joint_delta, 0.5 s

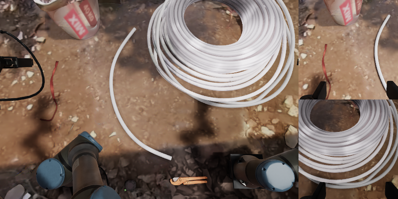R joints -72 -55 -111 -78 82 15, 380 -499 556, 49 -1 -87, 1 -100 1, 88. L joints -46 -55 -109 -86 72 41, 378 497 558, 47 -1 -88, -2 -100 0, 88. Camera 77 43 1131, 28 1 -96, 1 -100 -1

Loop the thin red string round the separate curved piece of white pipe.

R607427476548504534500
